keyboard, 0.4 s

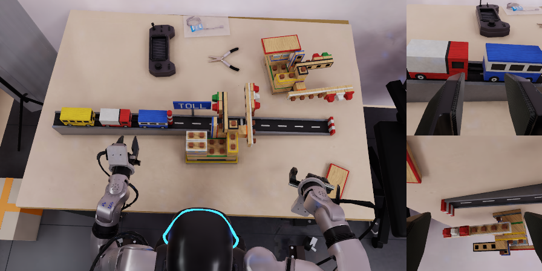R 313 878 197, 20 78 59, -94 -1 34, 81. L -224 840 296, 3 26 97, 100 0 -3, 35. Camera 985, 0 94 34, 100 0 0

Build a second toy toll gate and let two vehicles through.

R> d50 f20 s12 i1 e3
